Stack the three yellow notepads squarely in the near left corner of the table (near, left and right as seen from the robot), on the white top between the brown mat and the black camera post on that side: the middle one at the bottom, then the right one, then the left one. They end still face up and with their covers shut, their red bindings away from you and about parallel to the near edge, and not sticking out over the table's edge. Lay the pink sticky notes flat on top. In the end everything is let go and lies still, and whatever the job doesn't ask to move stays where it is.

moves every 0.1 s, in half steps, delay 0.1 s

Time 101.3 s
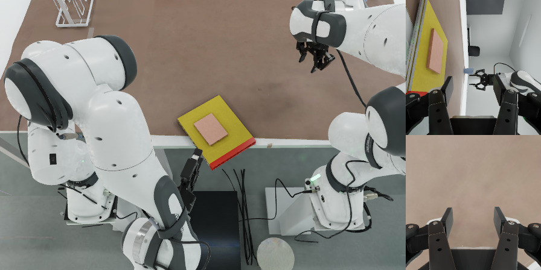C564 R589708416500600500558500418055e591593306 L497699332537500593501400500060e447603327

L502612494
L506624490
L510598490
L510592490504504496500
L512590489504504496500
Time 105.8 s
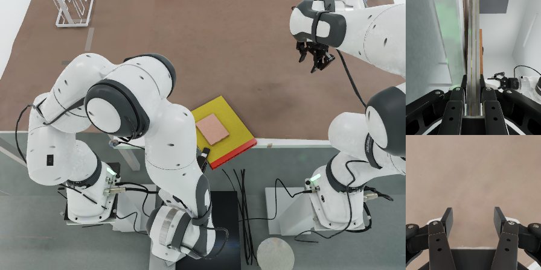C564 R589708416500600500558500418055e591593306 L502726346537501593501400501019e466620332

L500420502
L496394506
L481372525500490498490
L466362540500484498490
L445368564500474498490
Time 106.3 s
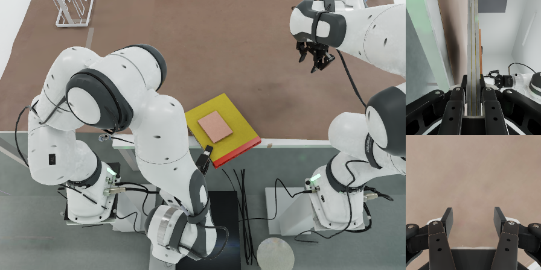C564 R589708416500600500558500418055e591593306 L504716344537501593502400501019e459613333

L432380583500466498490
L422408595500460498490
L420432598500458496490
L428454585500462496490
L429472581500462498490
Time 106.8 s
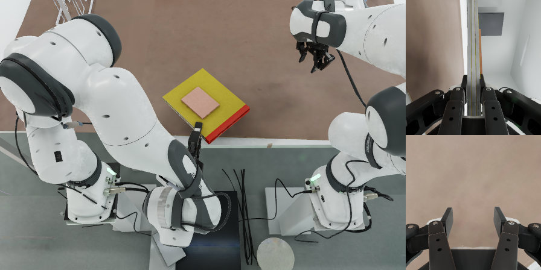C564 R589708416500600500558500418055e591593306 L495699357517501599501400501019e441599333

L429482581498460498490
L435486573498462498490
L433488577498460498490
L433486579498456496490
L439484571498460494490
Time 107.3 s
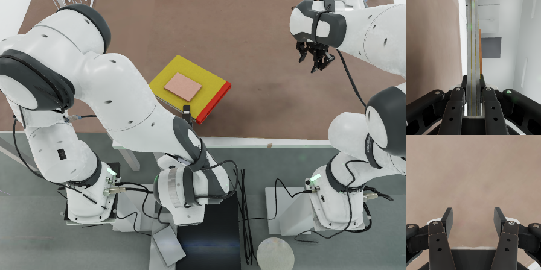C564 R589708416500600500558500418055e591593306 L485699372495501600502400501019e439597336

L439484571500458494490
L435484573500456494490
L437484567500458494490
L433484567500456494490
L429484567500456494490
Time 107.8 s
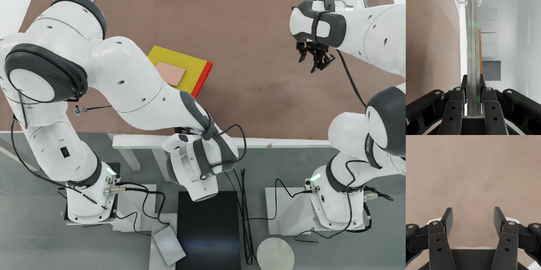C564 R589708416500600500558500418055e591593306 L476699386473500596502400501019e439598341

L429484561500458496490
L425486561500456496490
L421486559500456496490
L422488555498458496490
L418488554498456496490
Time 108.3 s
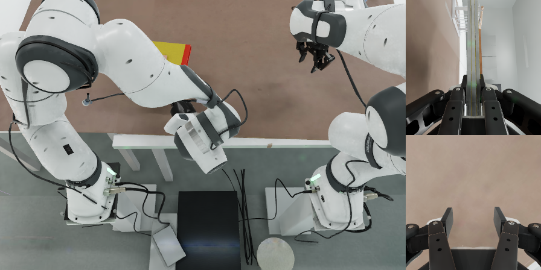C564 R589708416500600500558500418055e591593306 L465698399452500587501400500019e438598347

L414490552498456496490
L414490548498456496490
L410492544498458496490
L408494540498458496490
L406494538498458496490
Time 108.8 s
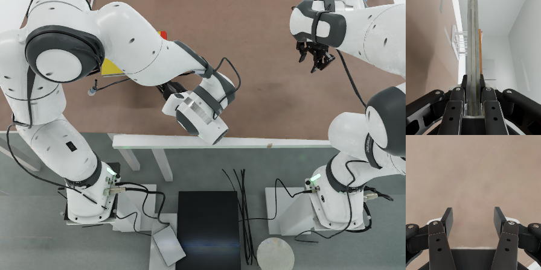C564 R589708416500600500558500418055e591593306 L451698411433499574501400500019e436599352

L403496534498458496490
L401496530498456496490
L399496526498456494490
L427496513498466494490
L426498509498468494490
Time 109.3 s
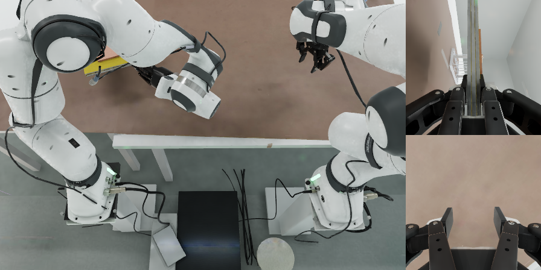C564 R589708416500600500558500418055e591593306 L434698419418499557501400500019e433599358

L422496505498468494490
L410496508498464496490
L424496503498468494490
L418496502500466494490
L414496498500466494490
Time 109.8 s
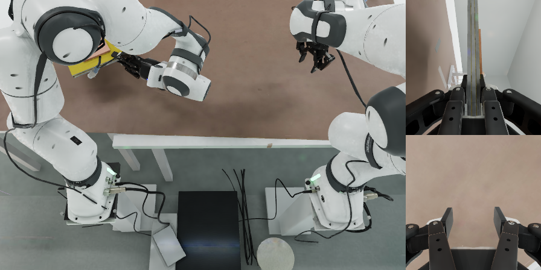C564 R589708416500600500558500418055e591593306 L420698423409499542501400500019e430599361

L404494498500462494490
L422496493500468494490
L418496492500468494490
L415496488500466494490
L407496484500464494490
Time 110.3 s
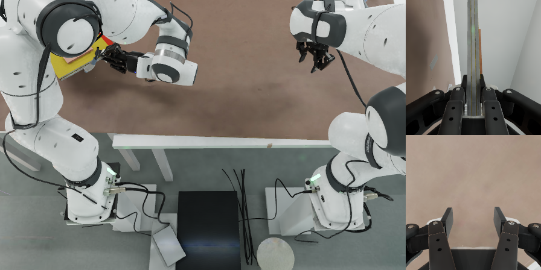C564 R589708416500600500558500418055e591593306 L405698425404499526501400500019e426600365

L423496483500470494490
L421496481500468494490
L417494478500468494490
L409494476500466494490
L425496477502470494490
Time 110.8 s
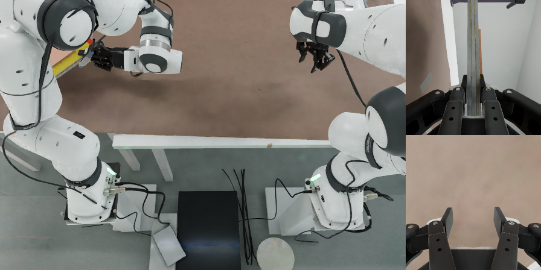C564 R589708416500600500558500418055e591593306 L390698425401498511502400500019e422600367

L421496477502470494490
L419496475502470494490
L411496474502468494490
L427496477502472494490
L423496477502472494490
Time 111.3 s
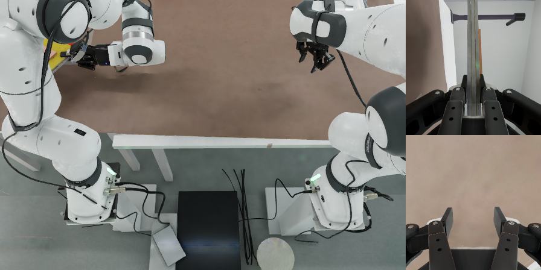C564 R589708416500600500558500418055e591593306 L375698423400498495502400501019e418600370

L421494479502474494490
L413496480502472496490
L427496483502478496490
L423496483502478496490
L417496486502480498490
